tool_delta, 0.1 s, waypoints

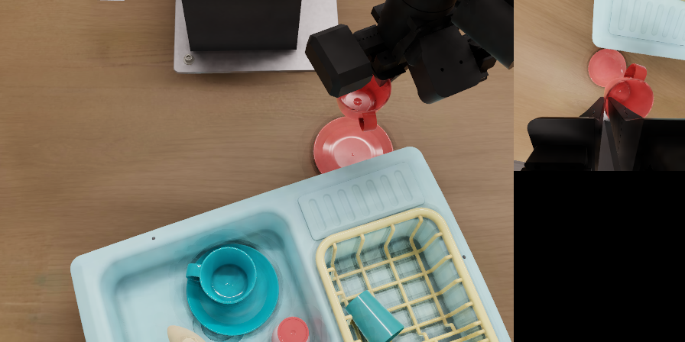R 135 631 350, -7 100 -5, -90 -9 -43, 3. Camera 787, 0 93 36, 100 0 0

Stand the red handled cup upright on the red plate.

R484504512493504507497
